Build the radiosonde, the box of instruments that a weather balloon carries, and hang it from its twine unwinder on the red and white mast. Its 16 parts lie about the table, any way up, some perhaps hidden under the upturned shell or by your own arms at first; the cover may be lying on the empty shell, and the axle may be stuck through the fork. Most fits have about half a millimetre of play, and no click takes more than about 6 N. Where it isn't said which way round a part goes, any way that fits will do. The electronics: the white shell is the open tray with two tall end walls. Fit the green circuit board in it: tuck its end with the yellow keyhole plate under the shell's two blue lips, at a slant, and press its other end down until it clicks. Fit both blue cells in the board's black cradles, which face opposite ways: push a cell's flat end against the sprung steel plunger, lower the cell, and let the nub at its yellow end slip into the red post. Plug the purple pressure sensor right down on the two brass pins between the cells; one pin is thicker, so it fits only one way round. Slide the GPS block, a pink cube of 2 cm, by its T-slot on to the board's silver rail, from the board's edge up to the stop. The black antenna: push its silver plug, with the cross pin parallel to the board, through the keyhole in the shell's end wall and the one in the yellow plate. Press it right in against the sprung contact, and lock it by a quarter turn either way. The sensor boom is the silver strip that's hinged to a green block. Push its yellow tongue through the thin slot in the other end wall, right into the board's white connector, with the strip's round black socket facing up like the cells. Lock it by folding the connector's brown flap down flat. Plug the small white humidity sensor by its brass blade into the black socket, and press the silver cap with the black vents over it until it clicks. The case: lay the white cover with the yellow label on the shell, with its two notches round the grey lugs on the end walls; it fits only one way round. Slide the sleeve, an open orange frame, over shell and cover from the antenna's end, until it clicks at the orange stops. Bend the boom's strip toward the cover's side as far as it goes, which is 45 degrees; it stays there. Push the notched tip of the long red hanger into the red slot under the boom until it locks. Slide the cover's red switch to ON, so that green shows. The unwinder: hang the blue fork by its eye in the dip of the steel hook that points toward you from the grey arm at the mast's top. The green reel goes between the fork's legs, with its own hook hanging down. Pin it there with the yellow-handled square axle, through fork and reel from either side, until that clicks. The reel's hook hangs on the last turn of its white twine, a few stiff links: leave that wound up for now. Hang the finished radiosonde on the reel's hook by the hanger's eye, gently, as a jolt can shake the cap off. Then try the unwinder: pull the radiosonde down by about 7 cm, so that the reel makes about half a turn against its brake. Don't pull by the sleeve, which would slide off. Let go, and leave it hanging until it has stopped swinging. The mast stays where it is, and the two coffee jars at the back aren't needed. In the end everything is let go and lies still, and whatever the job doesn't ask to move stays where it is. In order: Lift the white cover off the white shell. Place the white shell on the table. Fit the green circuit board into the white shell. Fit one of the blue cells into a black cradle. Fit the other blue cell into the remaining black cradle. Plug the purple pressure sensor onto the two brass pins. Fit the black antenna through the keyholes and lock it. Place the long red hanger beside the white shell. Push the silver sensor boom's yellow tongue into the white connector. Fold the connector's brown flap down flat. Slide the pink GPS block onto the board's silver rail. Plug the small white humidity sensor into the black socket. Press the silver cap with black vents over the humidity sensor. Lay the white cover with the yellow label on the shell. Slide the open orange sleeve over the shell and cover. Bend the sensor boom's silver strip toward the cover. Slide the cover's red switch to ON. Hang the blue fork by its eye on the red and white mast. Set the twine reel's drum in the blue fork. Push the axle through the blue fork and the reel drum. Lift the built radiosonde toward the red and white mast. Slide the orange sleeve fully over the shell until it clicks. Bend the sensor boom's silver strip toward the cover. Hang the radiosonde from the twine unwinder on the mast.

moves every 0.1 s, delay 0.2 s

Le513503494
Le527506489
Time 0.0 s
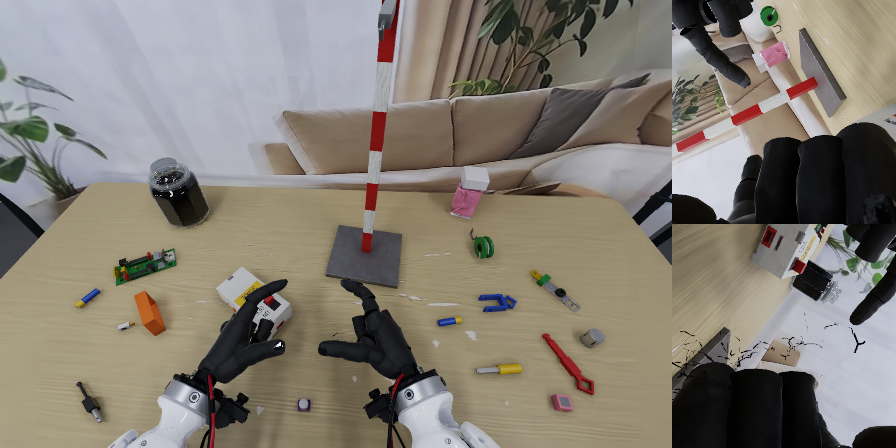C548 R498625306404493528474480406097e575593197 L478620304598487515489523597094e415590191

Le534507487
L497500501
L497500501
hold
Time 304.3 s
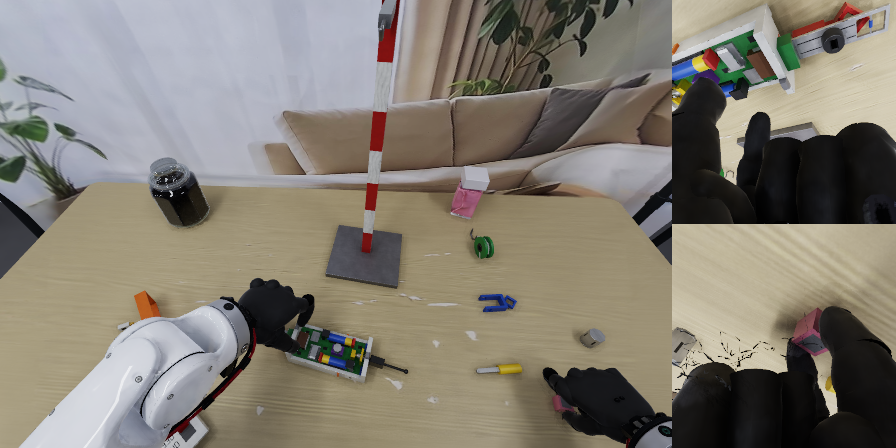C548 R597651282473596506484502401020e601565176 L481630306543587478519515597030e414593209

L497503499
L498502499
L498501499
hold
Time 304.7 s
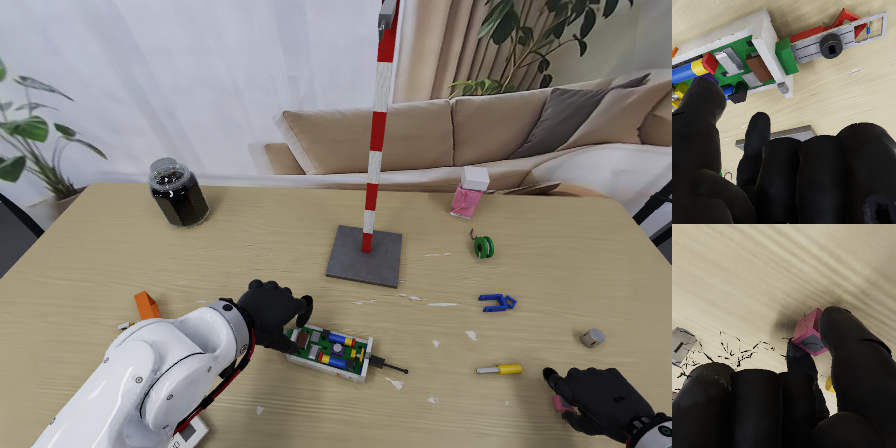C548 R597651282473596506484502401020e601565176 L480630306543587478518516597030e420595206

hold
hold
hold
R500486500 L496495499502500500500
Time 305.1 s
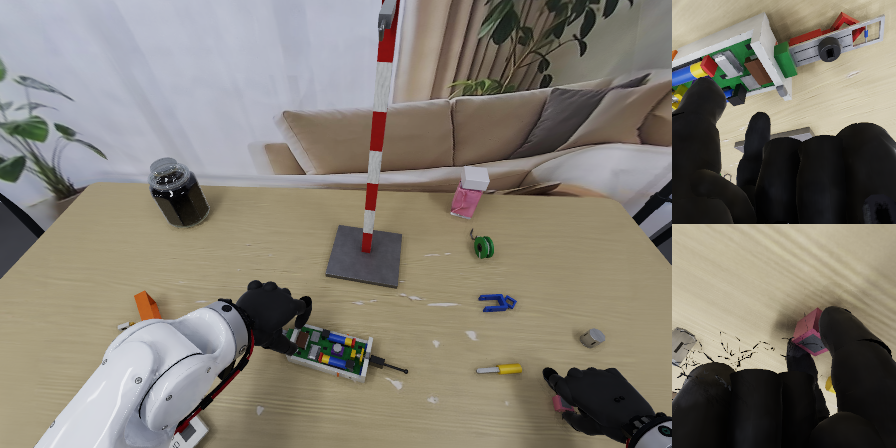C548 R597651282473596506484502401020e602565176 L480631306543587478518516597030e421595205

R500472500 L491489498503501500500
R490466506501498499490 L489488498
R480468510501497499490 L489489498502500500500
R478474511501497500490 L492491498502500500500
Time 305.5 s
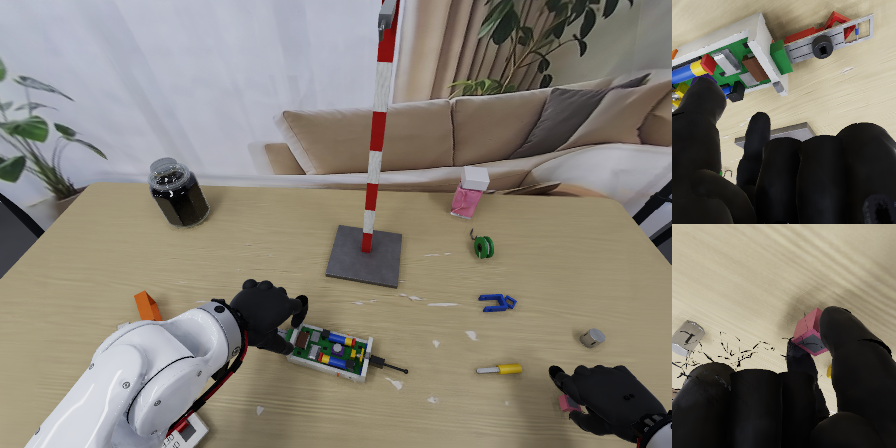C548 R597645282473596505484500401020e602563174 L478628305543588479519514597030e420595204

R474481512502497500490 L492492498502500500500
R469485513501497500490 L492492498503501500500
R463486514501496501490 L491491498
R463486514502495501490 L491492497502500501500
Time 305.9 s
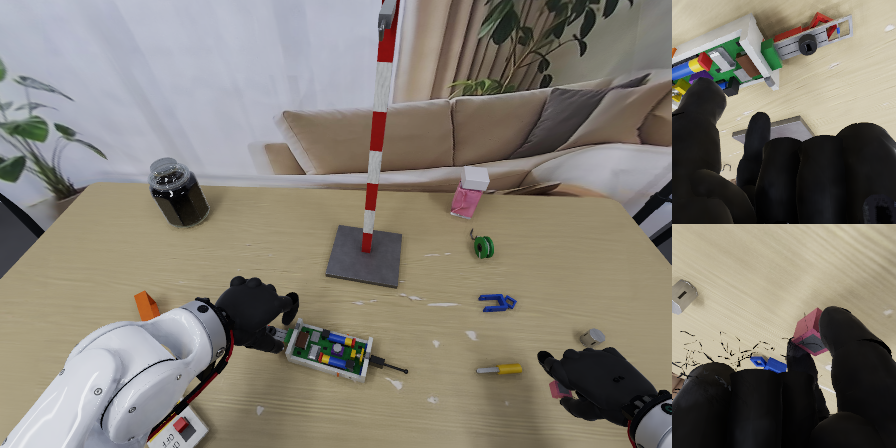C548 R588637285474597504487500401020e603562175 L474624305543589482519511598030e417594202

R462488512501495501490 L491492498503500501500
R462489512501496500490 L491492498
R461489511502496500490 L491492498502501500500
R460490510501495501490 L491492498502501500500
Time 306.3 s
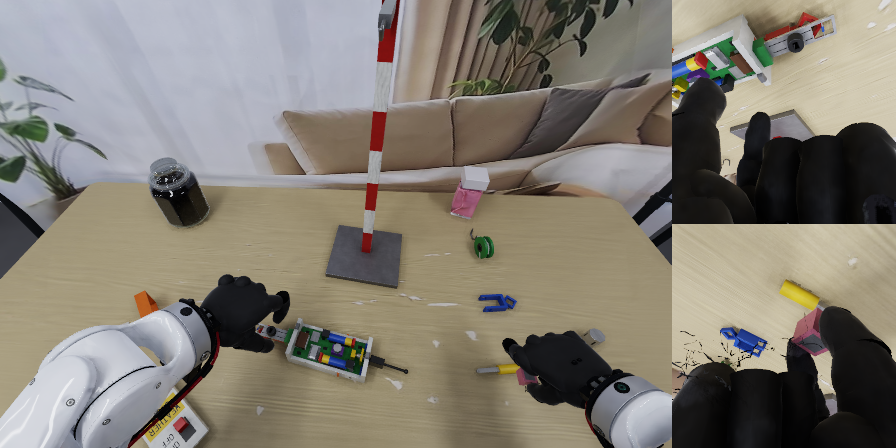C548 R575633289474597502492500400020e603566179 L471621304542589485519508598030e415592200

R460491509501496501490 L490492497502500500500
R460492509502496501490 L490492497503500500500
R459493507501496501490 L491492497503501500500
R460494507501496501490 L491493497
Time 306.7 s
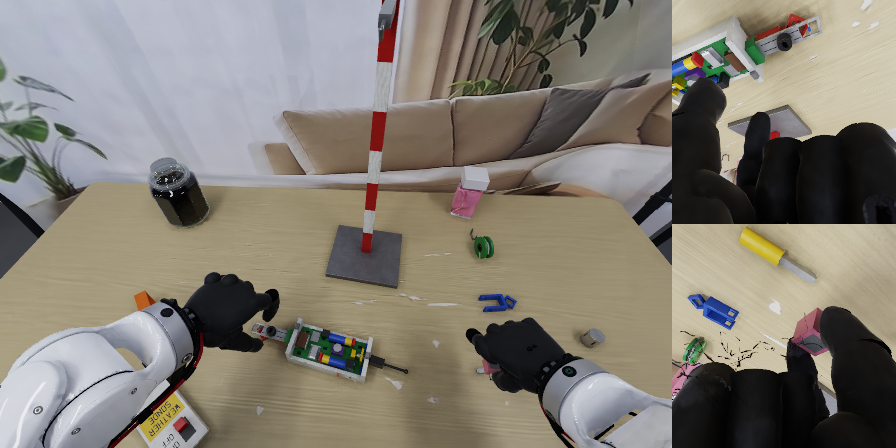C548 R560630293475597501497500400020e602571185 L467618303542590487520505598030e412591198

R459494507501495501490 L490493498502500500500
R459496505501495501490 L490493498503500500500
R459496505501496501490 L490493497503501500500
R459499503500496502490 L490493497503501500500
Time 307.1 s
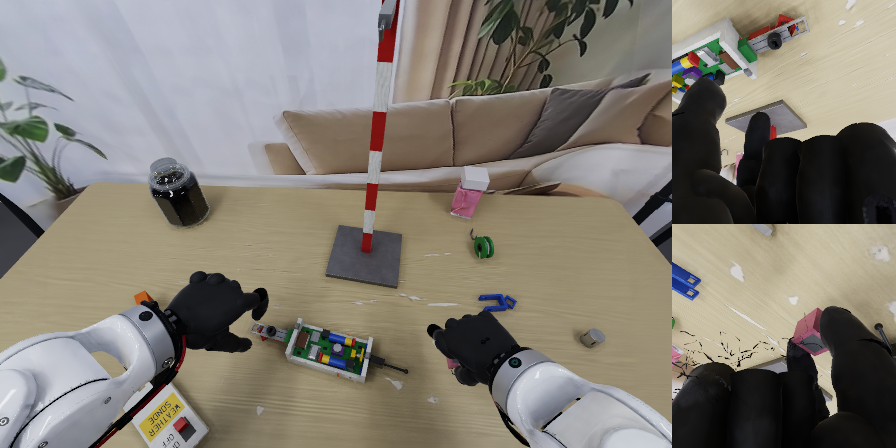C548 R545629295475597500502500400020e597578191 L464615302542590490520501598030e410589195

R460500502501496502490 L490493498
R461501501501496501490 L490494498502501501500
R461503500500496501490 L489494498503501501500
R461504500500496500490 L489494497503500500500
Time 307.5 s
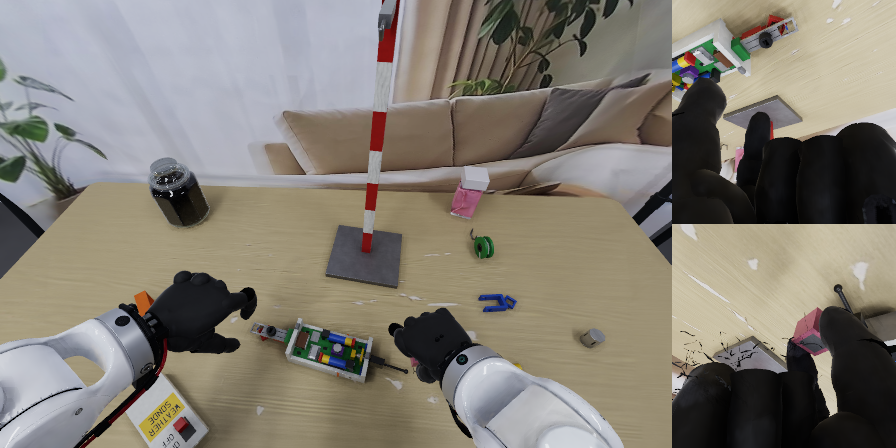C548 R530630295475597499507500400020e590585197 L460612301542590493521498598030e408587192

R461504499500496500490 L489494497503500500500
R460505498500496501490 L489495497
R462506497500496501490 L489495497502501500500
R462507496500496501490 L489495497503501500500
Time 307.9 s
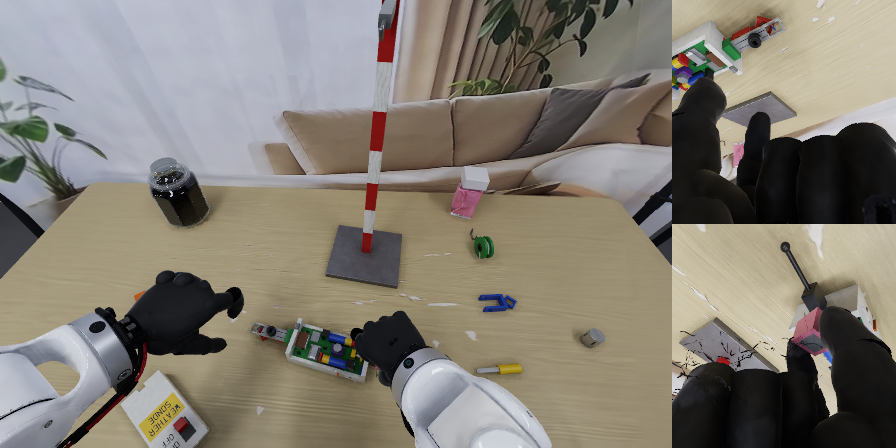C548 R515632295475597497513500401020e582591201 L456610300542591496522494597030e406585189

R463508495501496501490 L489496497503501500500
R463509495501496501490 L489496497503500500500
R463510494500496500490 L489496497503500500500
R464511494500496500490 L488496496503501501500
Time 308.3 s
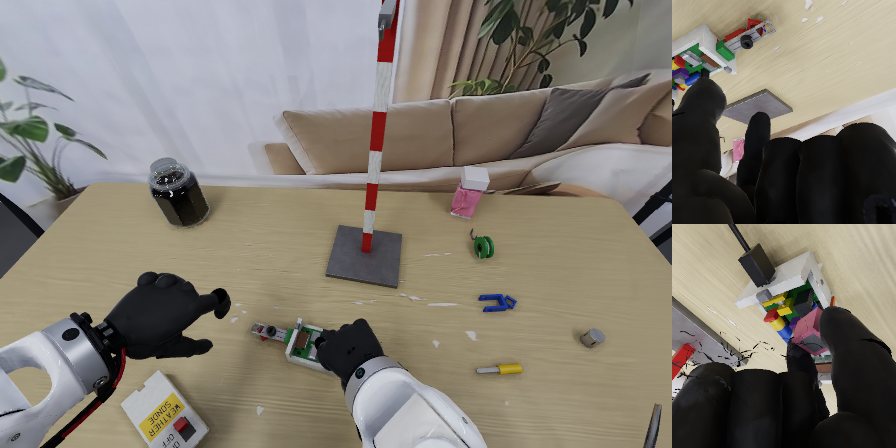C548 R501635293475597496518500402020e573594204 L451608299542591500523490597030e404583186

R466513492500497501490 L488497497
R469512493500497501490 L489498498502500501500
R478508495 L493498498
R487510498 L492499498502500500500
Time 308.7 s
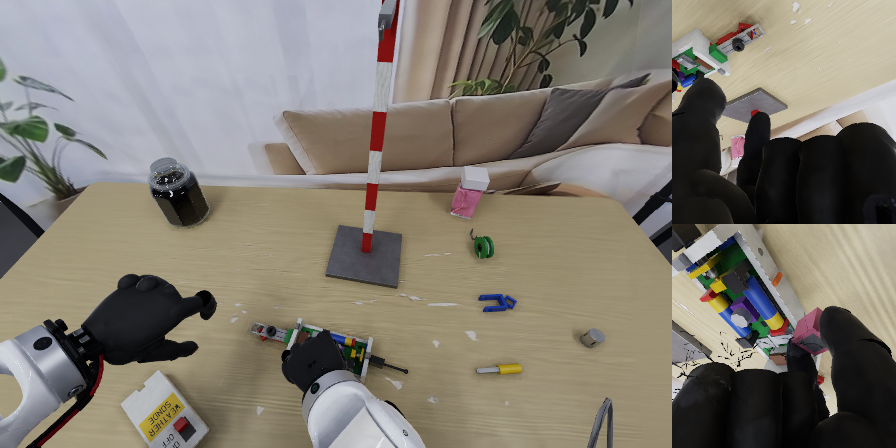C548 R488641290476597494522499402020e566597206 L447606298541591503524486596030e403581183

R493514500 L492498498503501500500
R495514499 L491500498
R495511500 L492500498501500500500
R496508500501499501490 L494500499
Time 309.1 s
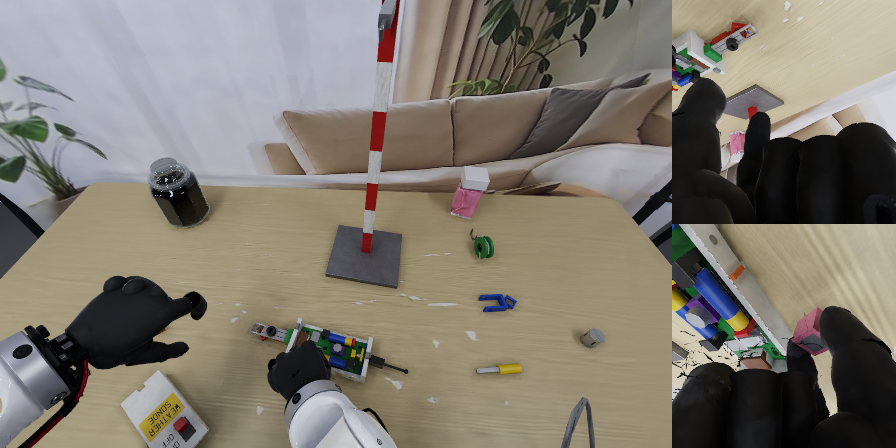C548 R483646289476597493523499403020e562597206 L444605297541591505524483596030e403579181

R497506500 L494500498501500500500
R499505501 L493500498502501500500
R499505501 L492501498
R499505501 L491501498502500500500
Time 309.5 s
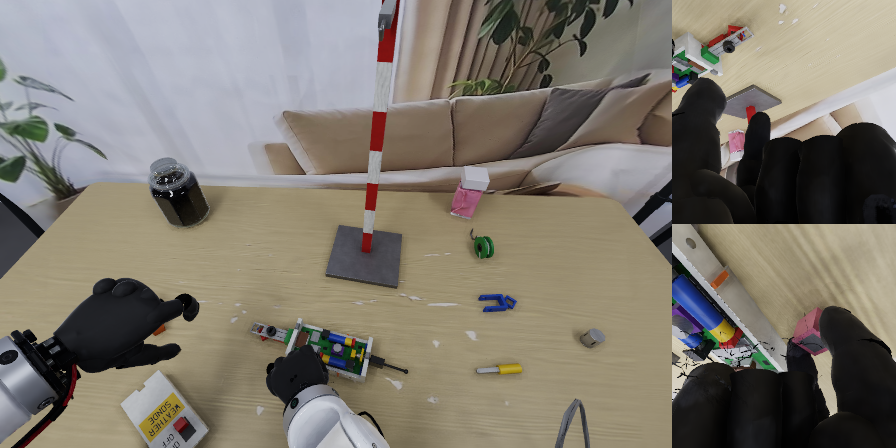C548 R482649288476597494524500403020e561597206 L442605297541591507525481595030e403578179

R499504501 L492500499
R500503500 L495501499
R501503500
R501503499
